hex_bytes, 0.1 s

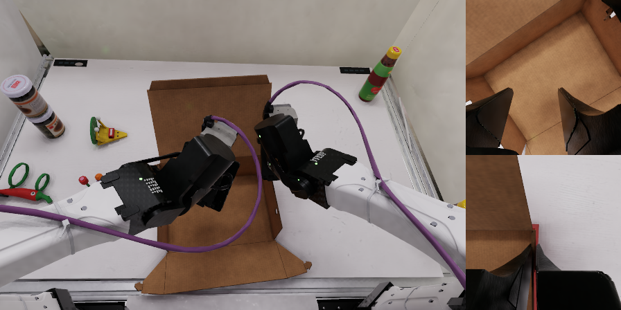R 110 600 332, -9 72 69, 99 1 12, 5. L -28 558 258, 28 72 64, 90 3 -43, 57. Camera 702, 3 86 51, 100 -4 0

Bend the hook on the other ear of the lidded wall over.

800800800800800800FFF80D6F978E85F78A7165B9
